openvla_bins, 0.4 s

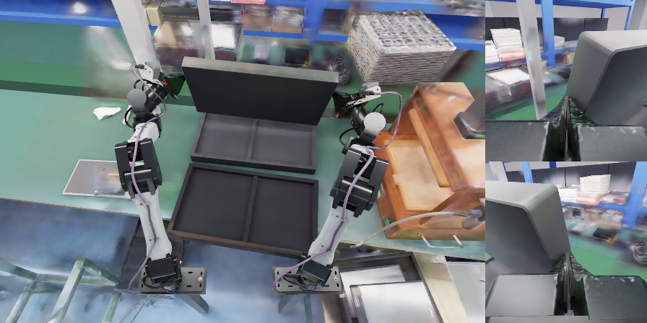R 315 -231 937, -39 -89 25, 91 -33 27, 0. L -207 -302 971, 64 -76 10, 73 56 -39, 0. Camera 945, -2 -56 -83

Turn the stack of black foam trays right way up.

131 123 135 141 130 127 0 128 123 136 142 130 126 0
